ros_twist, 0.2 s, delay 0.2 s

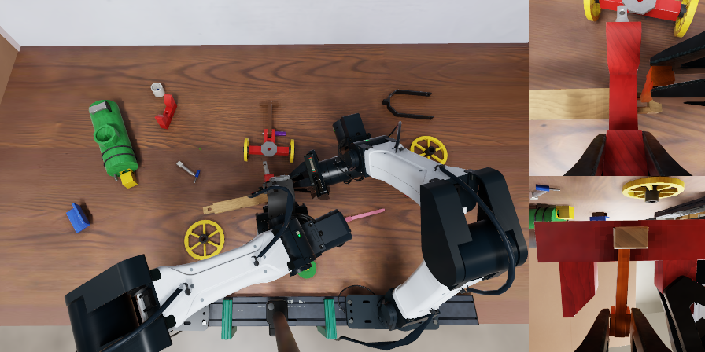R 268 -15 130, -20 94 -29, -98 -21 2, 10. L 223 4 119, 63 14 -76, 20 -98 -2, 20. Camera 56 27 794, 34 0 -94, 0 -100 0

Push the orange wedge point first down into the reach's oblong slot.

right_twist: {linear: {x: -0.004, y: 0.004, z: 0.009}, angular: {x: 0.02, y: -0.06, z: 0.04}}
right_gripper: {position: 0.000}
left_twist: {linear: {x: 0.000, y: 0.000, z: 0.000}, angular: {x: 0.00, y: 0.00, z: 0.00}}
left_gripper: {position: 0.005}
